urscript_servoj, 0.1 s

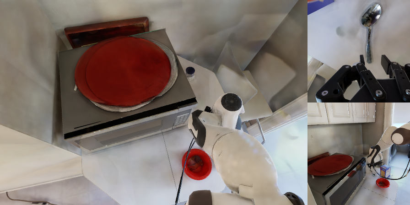R joints 2 40 -20 -108 10 160 17, 655 -229 79, 20 -20 -96, 58 81 -4, 40. Camera 344 131 923, 45 -3 -89, -7 -100 0
servoj([0.0341, 0.6960, -0.3507, -1.8923, 0.1764, 2.7982, 0.2904])
rq_move(142)

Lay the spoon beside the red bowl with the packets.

servoj([0.0315, 0.7038, -0.3485, -1.8876, 0.1744, 2.7973, 0.2857])
rq_move(143)
